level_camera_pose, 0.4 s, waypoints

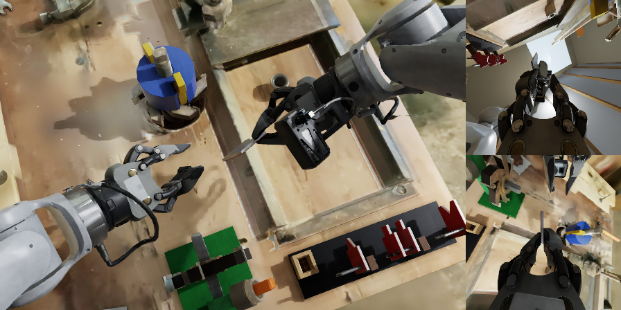R 39 603 231, -76 59 -27, -56 -39 73, 5. L -64 587 193, 73 38 58, -44 -40 81, 22. Camera 798, 0 95 32, 100 0 0
R510651308424559473444461573005 L484647298573538558456460581022

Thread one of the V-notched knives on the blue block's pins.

R505650309420556479451460578000 L484647298573537558456461581022
